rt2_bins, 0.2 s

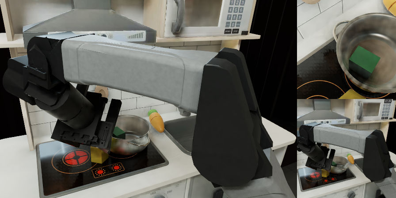R 411 216 112, 53 -46 -71, -65 -76 1, 70. Camera -21 300 421, 82 -40 -41, -42 -90 5

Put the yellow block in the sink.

0 131 126 124 128 128 126 14
